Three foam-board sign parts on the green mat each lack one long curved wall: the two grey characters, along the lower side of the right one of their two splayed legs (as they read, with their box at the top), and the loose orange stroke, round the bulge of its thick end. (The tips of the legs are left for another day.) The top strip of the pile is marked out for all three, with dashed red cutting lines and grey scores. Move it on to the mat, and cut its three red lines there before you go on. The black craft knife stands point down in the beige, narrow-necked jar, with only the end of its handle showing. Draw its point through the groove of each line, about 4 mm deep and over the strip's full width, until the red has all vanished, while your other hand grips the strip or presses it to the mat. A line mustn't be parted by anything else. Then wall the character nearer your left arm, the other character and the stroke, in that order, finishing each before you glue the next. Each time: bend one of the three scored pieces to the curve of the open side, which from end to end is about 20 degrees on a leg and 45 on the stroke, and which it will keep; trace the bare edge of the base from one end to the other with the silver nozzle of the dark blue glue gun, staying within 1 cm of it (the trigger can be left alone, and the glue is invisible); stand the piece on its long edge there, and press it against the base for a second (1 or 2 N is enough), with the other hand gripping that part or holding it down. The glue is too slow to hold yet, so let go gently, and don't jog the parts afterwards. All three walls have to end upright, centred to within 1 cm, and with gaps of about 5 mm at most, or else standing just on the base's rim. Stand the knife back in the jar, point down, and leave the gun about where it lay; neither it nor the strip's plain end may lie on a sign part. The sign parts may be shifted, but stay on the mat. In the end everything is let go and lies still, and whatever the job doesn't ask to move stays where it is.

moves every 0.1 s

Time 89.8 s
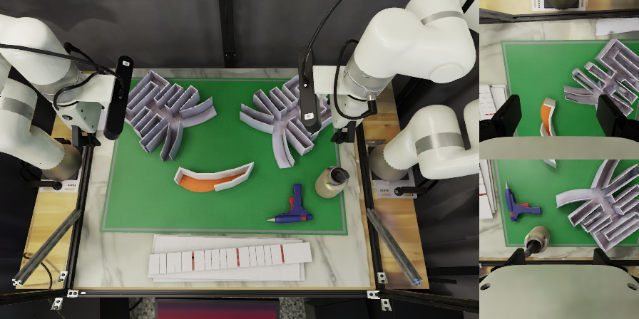C570 R553664328497600500500500400089 L414668327494600500500500600089

R502502498500495500460 L502504492500500500481
R503504496500490500460 L504508484500499500481
R506509493500483500465 L507517470500499500486
R509512490500476500484 L510524458
R511514488501471499494 L509530452500500500500
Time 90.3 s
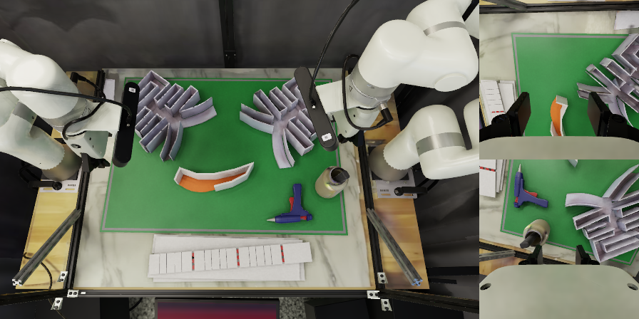C570 R556668325497600500534500406046 L418676312496600500497500600070

R511516487501467499500 L510533450
R512517487500467499500 L510536450500500501500
R512517487500468500500 L510537451501499500500
R512516486500467500500 L510538453
R513516486500467499500 L511539454501499501500
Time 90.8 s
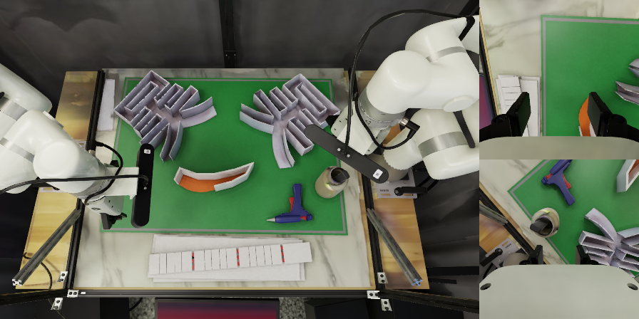C570 R562676318498600499585501447045 L425694285498600499495500600070

R512516487501468499500 L511541455
R512517487501467500500 L511542455501499500500
R512517487500467500500 L511544457
R512517487500467499500 L511545458501499500500
R511515488501470499500 L511543462
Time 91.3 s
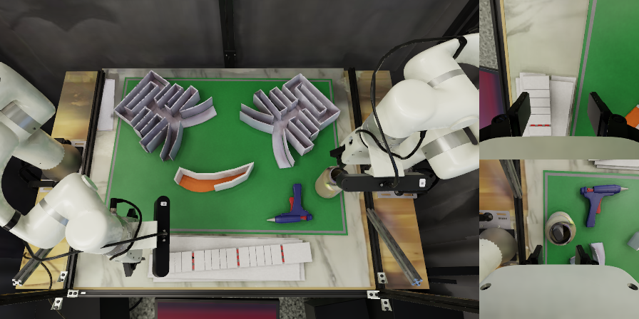C570 R568684311500600499600501510045 L432716261499600500491500600070

R510513489501474500500 L510541465501500500500
R507510493500481500500 L508531475
R505507496500489499500 L505521484
R503503498500495500500 L503509492
R501501499 L501503498
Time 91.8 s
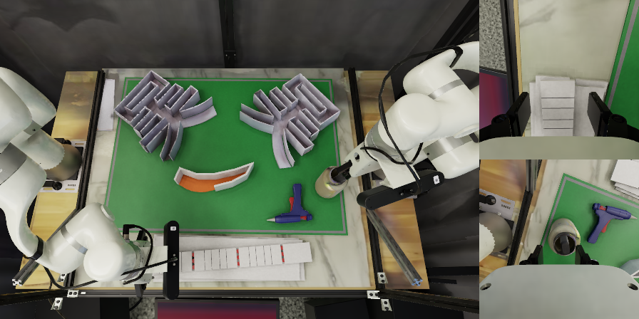C570 R571688308500600499594501534045 L435727251499600500491499600070

hold
hold
hold
R495508502 L500506500500499500500
R489515504 L500513499
R493528504 L498521500
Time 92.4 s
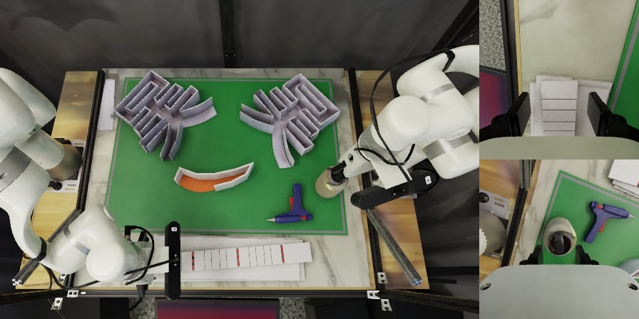C570 R567692309499600499594502535045 L436730251500600500490500600070

R498537502 L498526501
R502532502 L497522502
R503522501 L498516502
R501510500 L499508500
R501504501 L499503501
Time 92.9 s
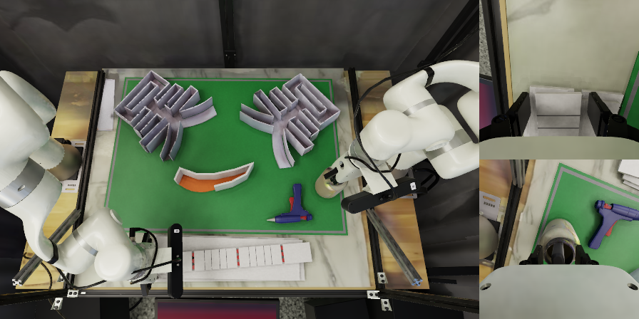C570 R567704309500600499594501535045 L435739251499600500490499600070

hold
hold
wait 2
R500500500500500500460 L500500500500499500472
R500500500500500500460 L500500500500499500472
R500500500500500500466 L500500500500500500480
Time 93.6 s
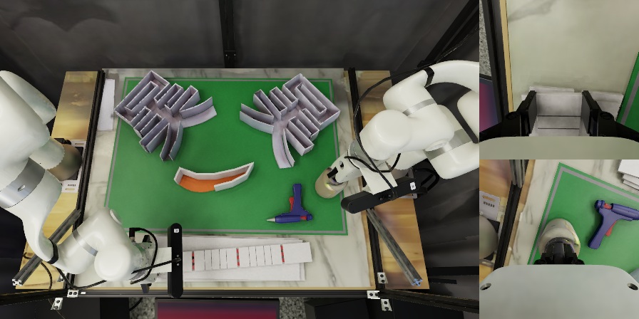C570 R567704309500600499594501535016 L435739251499600500490499599054

R500500500500500500484 L500500500500500500488
R500500500500500500484 L500500500500500500488
R500500500500500500484 L500500500500500500488
R500490500 L496494501
R500480500 L492488503
R498460499 L480491507
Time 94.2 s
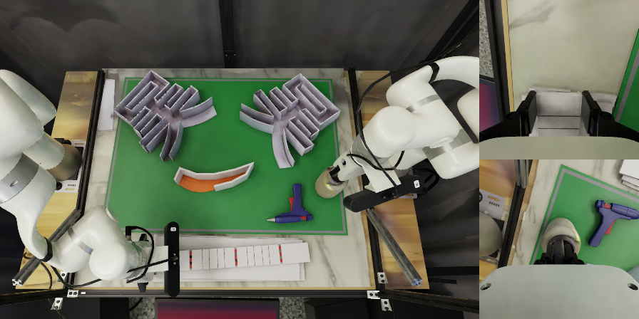C570 R568698310501600500594499535016 L432736252499600500490500599054

R498446499 L468497512
R495436498 L463500515500502500490
R496433498 L463500515
R492440497 L463500516
R489449497 L463500516500502501490
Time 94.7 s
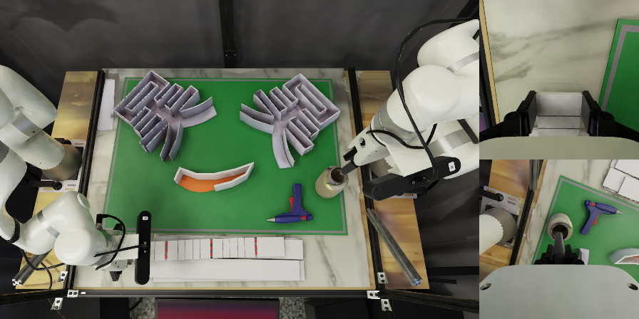C570 R567668309501600499594500535016 L414736259499600500491500600054

R474471495500503503490 L465500517
R459487491499506504490 L466500519500502500490
R451505489499507503490 L472499526
R442514488499508505490 L478499532500502500490
R444524489500508504490 L487500536
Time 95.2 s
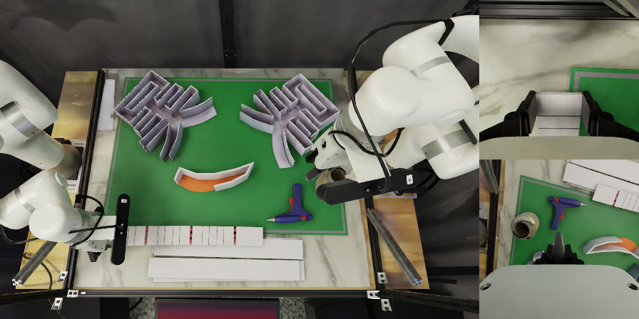C570 R542667303491600498597509522016 L399735272499600500495500600054

R446529489500508504490 L494500538500501500490
R448533490500508503490 L498504534
R448534490500508503490 L500508530500501500490
R448535490499507503490 L500513519
R448535490499507504490 L499516507
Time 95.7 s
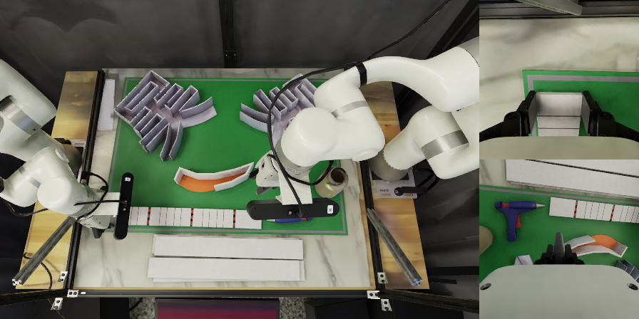C570 R512684297482598498598518507016 L399739286500600499497501600054

R456538491500507503490 L498511503
R464542492500505502490 L498504502
R479535496500503501490
R494527499
R499512499
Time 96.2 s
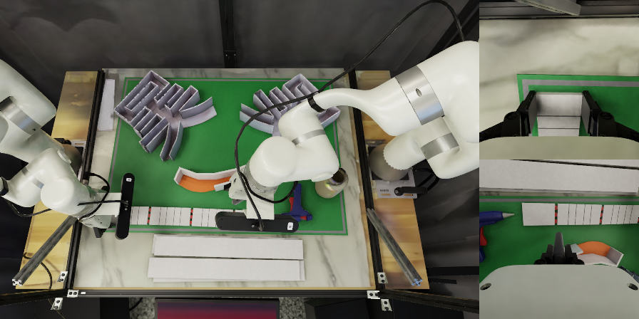C570 R499700294479598499598521500016 L399741287499600500497500600054

R501504500
hold
hold
R500506496500501500490
R501514492500503500490
R502514487
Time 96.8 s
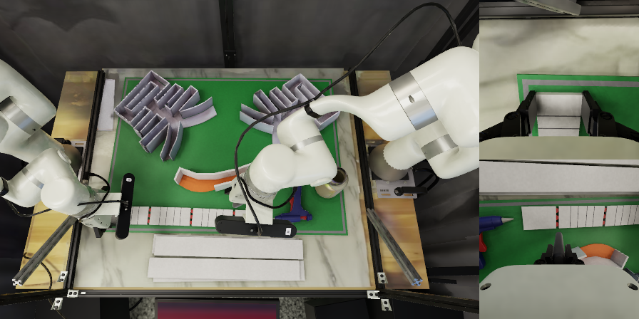C570 R500704292479598500598521498016 L399741287499600500497500600054

R502509483
R499503480
R498500480
R498499480
R498499479
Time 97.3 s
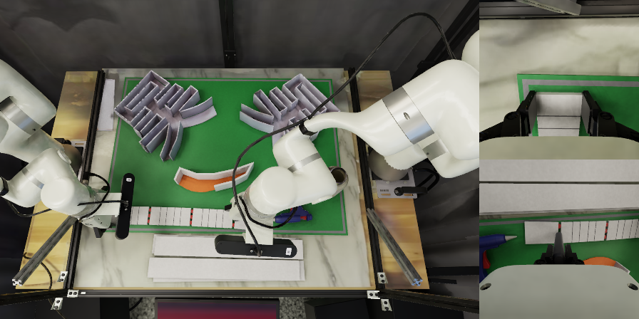C570 R500706281479598500598521497016 L399741287499600500497500600054

R498499479
R498499479
R498493484
R498487489
R487486500
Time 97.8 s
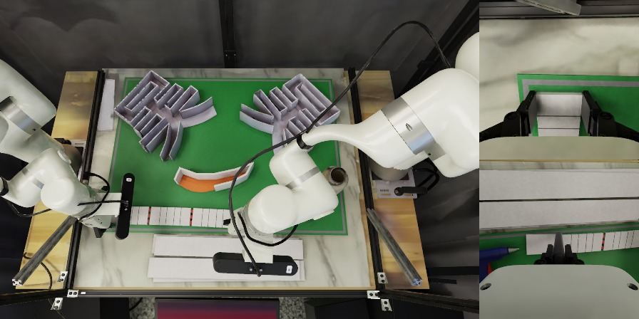C570 R499703274480598500598520498016 L399741287499600500497500600054

R477488511500500502490
R462494524
R451499532500500502490
R449501534
R452500531500500502490
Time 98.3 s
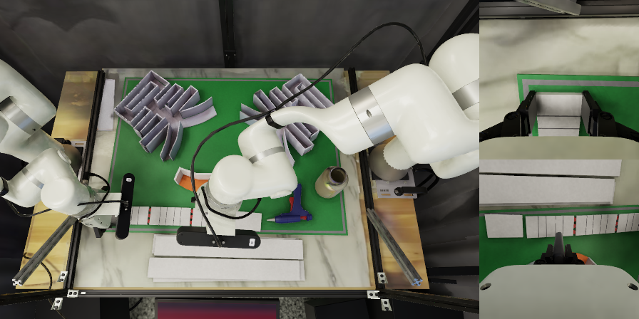C570 R477701289477597500597523499016 L399741287499600500497500600054

R464499522
R477499514
R488499506
R496499501
hold
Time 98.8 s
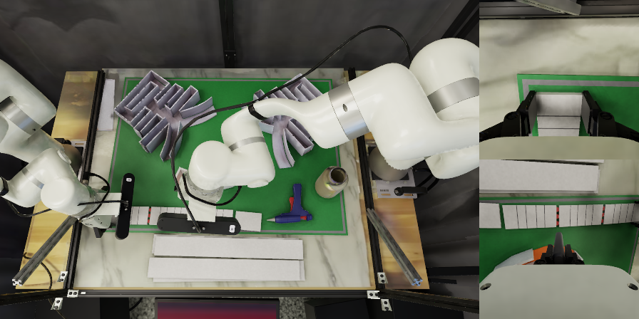C570 R469702294476597500597524498016 L399741287499600500497500600054

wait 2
R500507498
R501515496
R502515491
R501508486500499500490
R499502482
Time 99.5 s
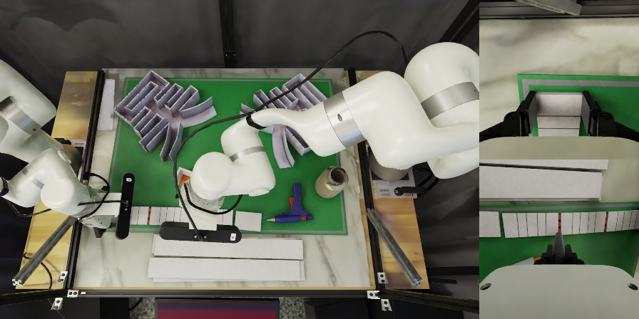C570 R469706290475597500597525499016 L399741287499600500497500600054

R500501480
R499500480
R499500480
R499500480
R499500480
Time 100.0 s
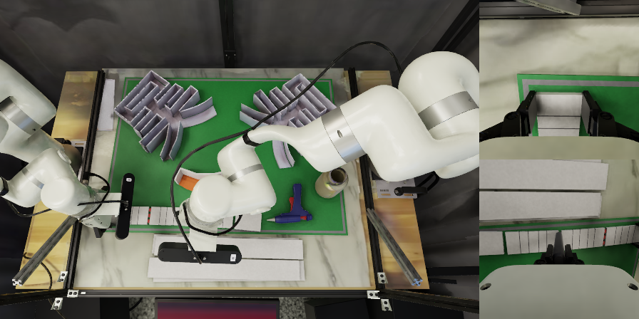C570 R469706278475597500597525499016 L399741287499600500497500600054

R498494485
R498488489
R488486500
R479488510500499502490
R464495524500500504490
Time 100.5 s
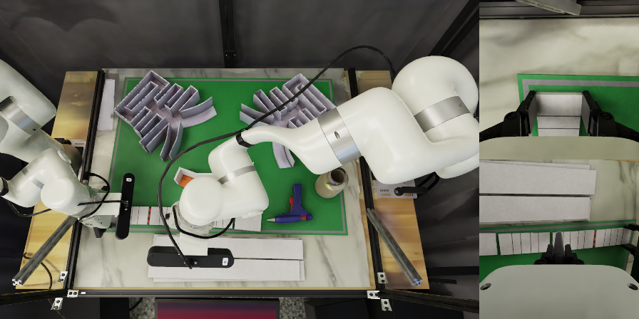C570 R462701278474596500596526500016 L399741287499600500497500600054

R454501532500500505490
R453504534500500505490
R454502531500499505490
R465500523499499504490
R477500515
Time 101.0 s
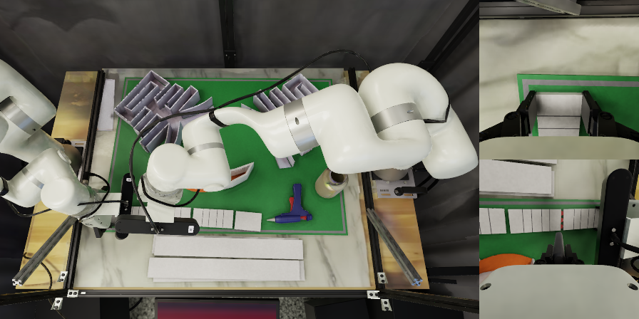C570 R441703293467594499594533502016 L399741287499600500497500600054

R489499506
R496499502
hold
hold
hold
R500508498
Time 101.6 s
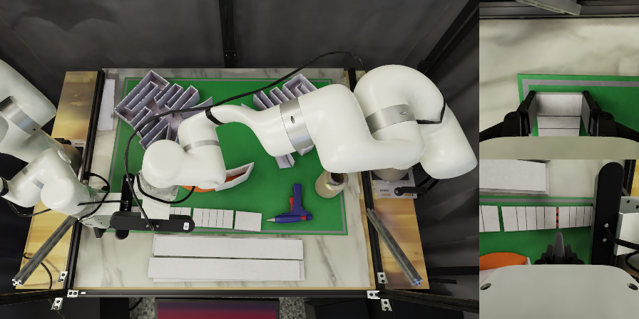C570 R439703294466594499594534501016 L399741287499600500497500600054

R500516497
R502515491501501500490
R501508486
R500502481
R499501481
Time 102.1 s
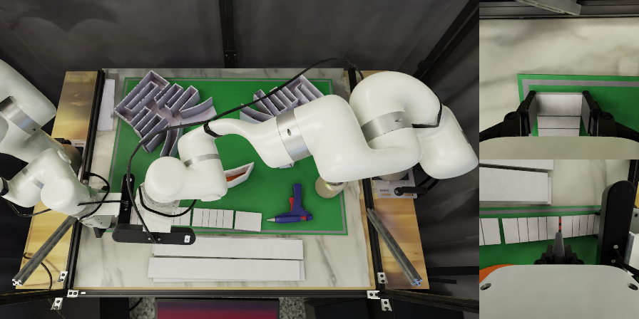C570 R439707287466594500594534500016 L399741287499600500497500600054

R499500480
R499500480
R499499480
R499499480
R500493485
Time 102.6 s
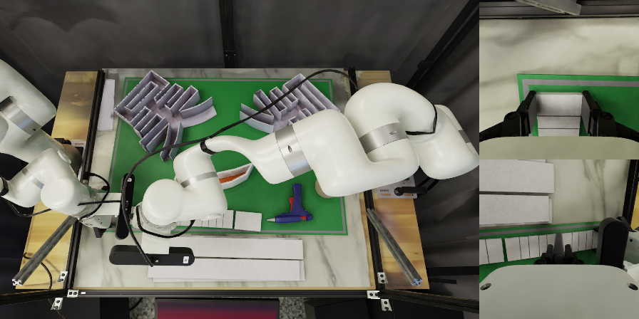C570 R440707277466594500594534501016 L399741287499600500497500600054

R501488490
R511475497500499500490
R523466502500498499490
R541467509500497497490
R556477514500496496490
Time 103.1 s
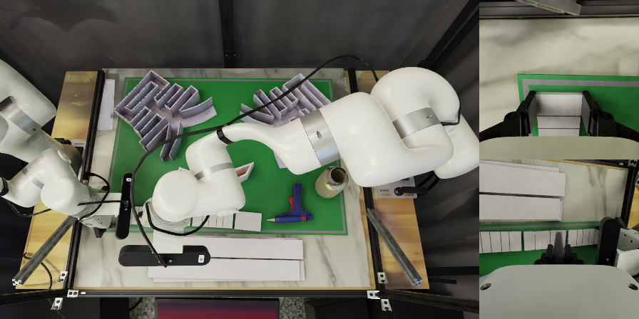C570 R452693277468595498595532504016 L399741287499600500497500600054

R563482518500496495490
R565483519501496494490
R564482519501496494490
R563481518500495495490
R563480518500495496490
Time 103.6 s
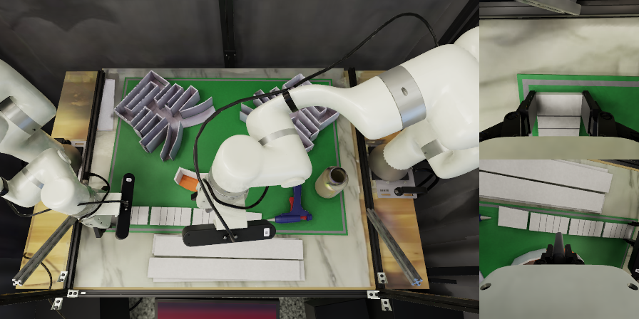C570 R485683287478597496596523514016 L399741287499600500497500600054

R563481518500496495490
R562481518500496495490
R561480518501496496490
R562479517501496496490
R562479516500495496490
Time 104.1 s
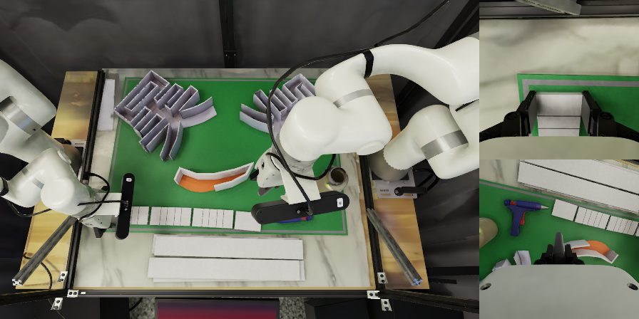C570 R519672297488599496597513522016 L399741287499600500497500600054

R561482517500495496490
R561484518500496496490
R562488518500496496490
R563491517500496496490
R558496516500496496490
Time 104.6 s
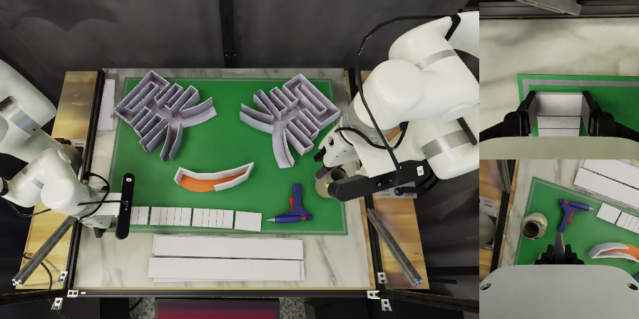C570 R553665306497600496595504531016 L399741287499600500497500600054

R553499515500496497490
R538502511500497498490
R524502506500498499490
R512502503
R502500501
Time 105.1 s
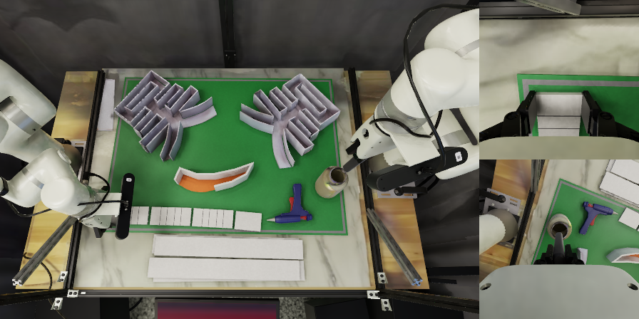C570 R567665310501600496594501535016 L399741287499600500497500600054

hold
hold
R500505500 L499491500
R500509500 L498481500
R501517500 L503467501
R501522500 L507458503
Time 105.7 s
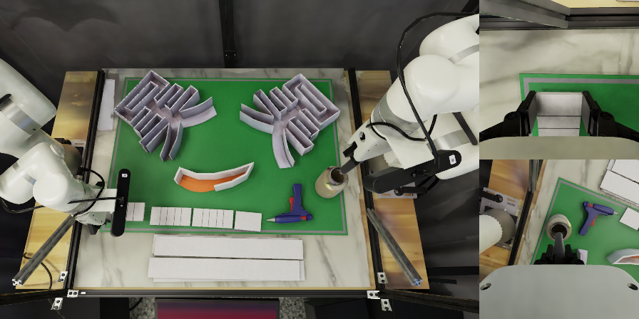C570 R567670310500600496594501535016 L397732289497600502497498600054

R501529500 L525466513498500497490
R501534500 L539478525498500497490
R502536501501500500490 L544491536
R502536501 L549497541
R503536501 L549500544
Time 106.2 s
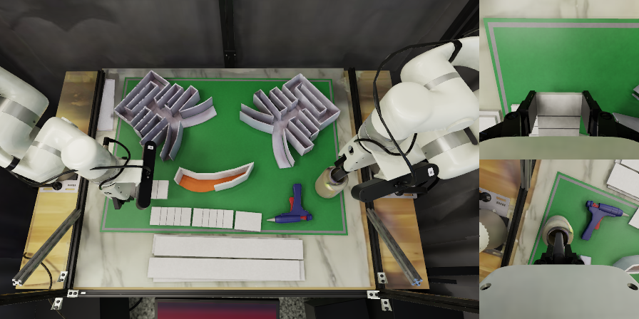C570 R566687310499600496594502535016 L419724306500600500499500600054

R503536501 L550500544
R502531501 L550500543500499501490
R502527501501500500490 L550500543
R502519500 L552500543
R503514500 L552500544
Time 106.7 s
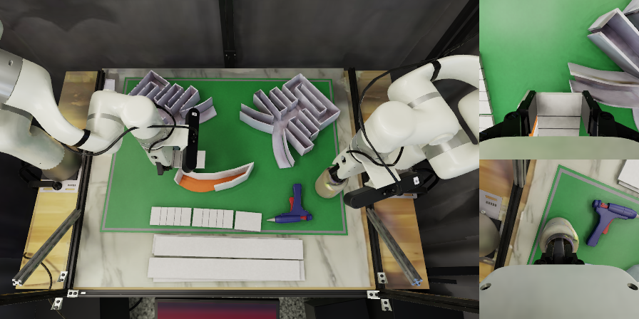C570 R567701310499600497594502535016 L445724330499600500499500600054

R501511501 L546506539
R501510501 L541512534
R500505501 L526528522
L514541511500500500490
L502538504
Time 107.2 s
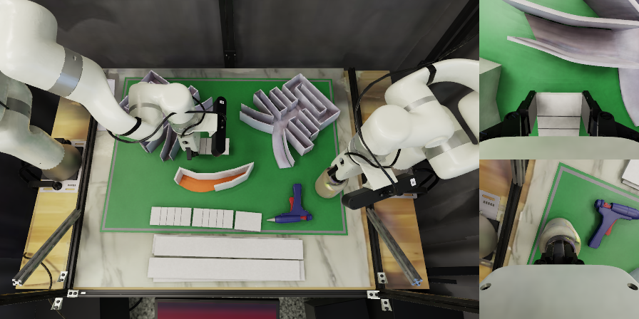C570 R567704310499600497594502535016 L460736342500600500498500600054

L499528501
L499513500
L498504500
hold
hold
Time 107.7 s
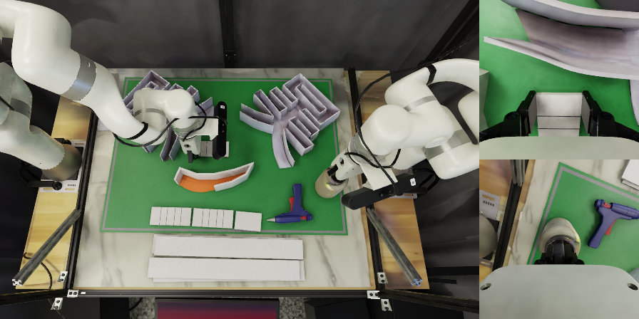C570 R567703310499600497594502535016 L460741343499600500498500600054

R500500500500500500540 L501500500500500500516
R500500500500500500540 L500500500500500500516
R500491500500500500540 L500490500500500500513
R500483500500500500529 L500480500
R498471499500500501516 L501462500501496499500
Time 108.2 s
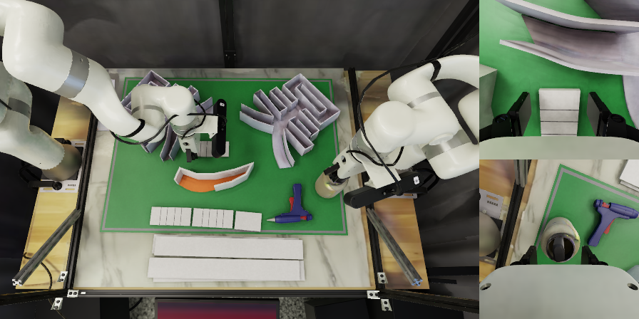C570 R567699310500600497594501535064 L459735343498600500497500600069

R497464500500499500508 L499450499501492499500
R485476504499495501500 L497452496500476498500
R476493508500491501500 L492461493500461498500
R467509514501487500500 L486466491500456500500
R456518518500483500500 L484466490500451500500
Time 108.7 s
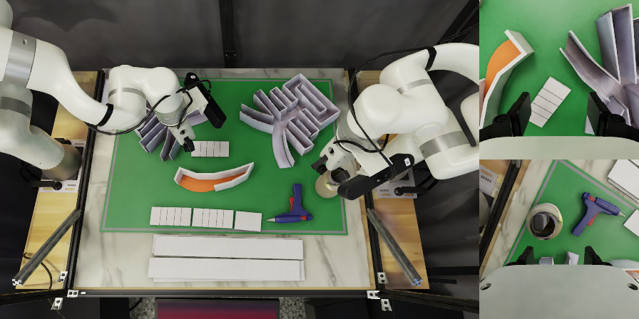C570 R554693315498600497585503553068 L454714340498600499435499576069

R454523520501482498500 L486466490499450502500
R452524521501481498500 L488468490497450504500
R451524521500480499500 L493471491494451507500
R451524521500481499500 L495473492491452509500
R450523520501481499500 L500476493488453512500
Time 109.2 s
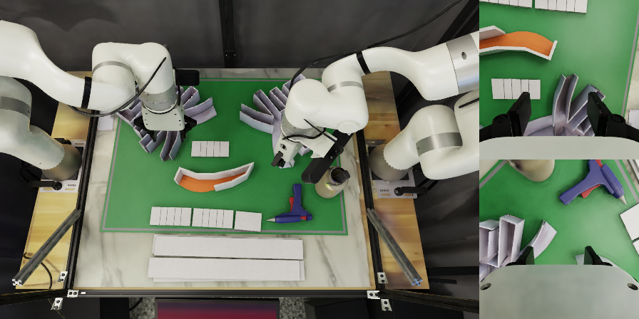C570 R527705326499600498558502582068 L447699334490598482402488487069

R450523520501480499500 L502479493484454513500
R449523521500480499500 L505484494480455515500
R448522521500481499500 L507486495477457516500
R447522521501481500500 L508489496476458516500
R447522521501480501500 L508490496475458516500
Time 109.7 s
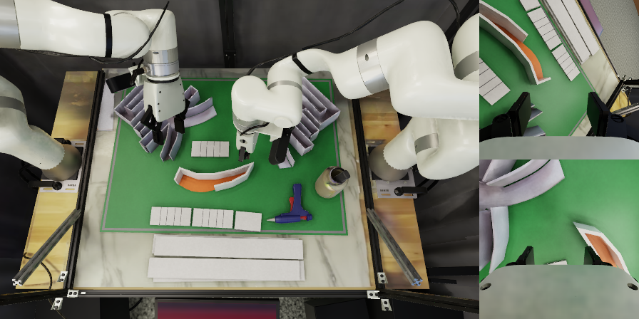C570 R499718337501600499520500598068 L450690329500577436452444433069

R452524518500482500500 L507492496476460516500
R456525517500485500500 L505493496477463515500
R472522510500491500500 L502495497483473510500
R487519504500497500500 L500499498490483506500
R495510501 L500499498495492503500
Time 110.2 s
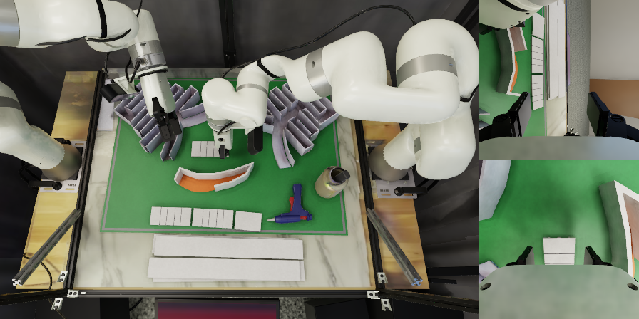C570 R484729343501600500501500600068 L453686327526555421500418443069

R500503500
hold
hold
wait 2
R500506500
R500513500
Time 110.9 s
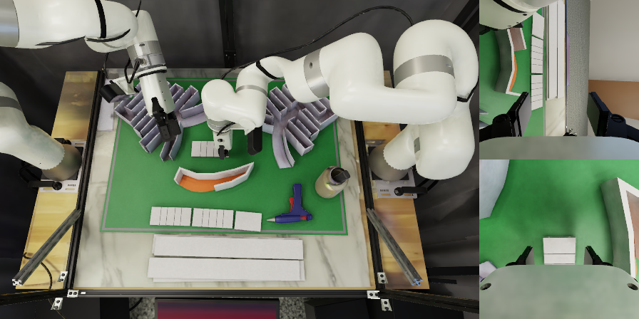C570 R484730343500600500501500600068 L453686327526555421501418443069

R501522500500499500500
R501526500
R503521500
R502515500
R500507500
